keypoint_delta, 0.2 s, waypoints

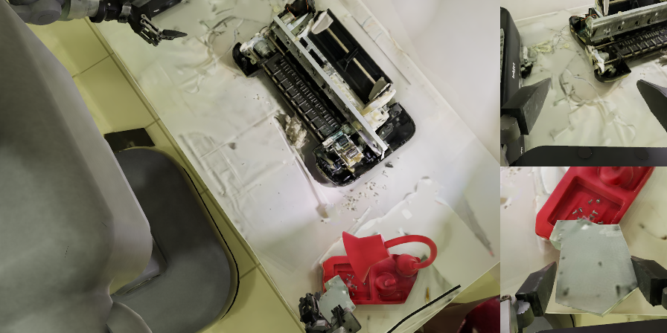R 172 1035 -78, 32 88 36, 66 7 -75, 75. L -150 918 536, 79 58 20, 24 2 -97, 88. Camera 1103, 0 98 22, 100 0 0

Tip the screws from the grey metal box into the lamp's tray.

R508492506519509463465503526
